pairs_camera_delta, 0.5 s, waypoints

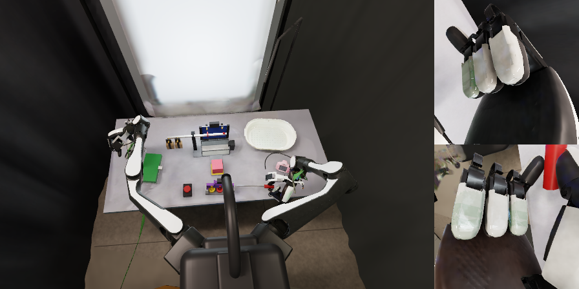R 281 224 1200, -36 1 93, -1 -100 0, 14, tips 33 87 70, 37 50 76, 25 72 2, 41 69 -11, 56 66 -23. L -493 59 1178, 10 82 56, -90 -17 40, 36, tips 28 -104 74, 31 -46 81, 11 -76 7, 25 -76 -5, 40 -76 -18. Camera 1219, 1 -50 -87

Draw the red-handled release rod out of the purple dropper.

R: position x=+1 y=+0 z=+0 rotation rx=+0.2 ry=+0.1 rz=+0.2 grip=-14 thumb thumb_x=+0 thumb_y=+1 thumb_z=+0 index index_x=+0 index_y=+0 index_z=+0 | L: position x=+0 y=+0 z=+0 grip=+5 index index_x=+0 index_y=-1 index_z=+0
